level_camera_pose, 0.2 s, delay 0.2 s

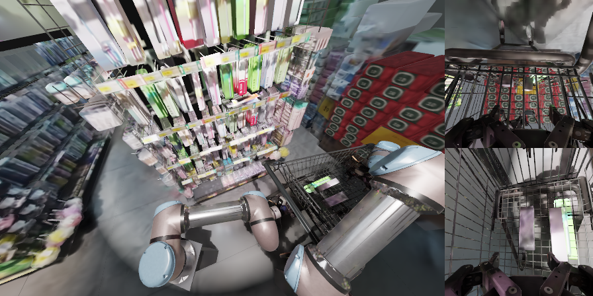R 755 889 325, -6 96 -28, -31 25 92, 87. L 419 1005 264, 94 8 32, -32 0 95, 88. Camera 1564, -10 77 63, 99 13 0
R689722331494596472469525592087 L605751316594508532468500595088

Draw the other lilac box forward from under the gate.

R689719332494596472469524592087 L601750314594508532468500595088
